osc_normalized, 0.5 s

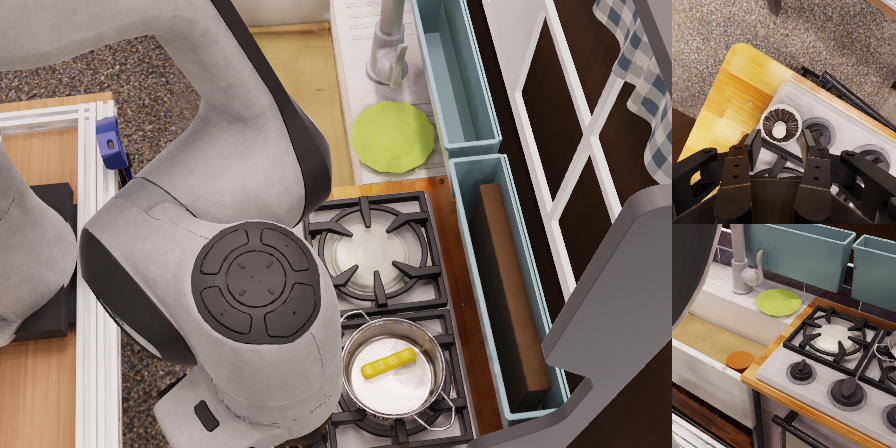R 281 -224 63, 2 1 -100, -50 86 0, 36. Camera 295 -424 803, 5 48 -88, 99 -11 0

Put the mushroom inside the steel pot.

[-0.003, 0.001, -0.027, 0.001, 0.003, 0.000, 0.15]
